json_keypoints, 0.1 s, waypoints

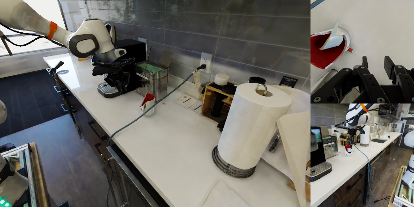R 564 97 363, 21 -11 -97, -71 67 -23, 33. Camera 244 -578 749, 53 65 -55, 77 -63 0
{"arm": {"points": [539.4, 110.9, 479.4, 582.9, 79.4, 368.8, 545.2, 114.9, 356.7]}}

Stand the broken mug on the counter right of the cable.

{"arm": {"points": [578.1, 91.3, 483.1, 609.3, 65.2, 367.1, 566.9, 96.2, 360.8]}}
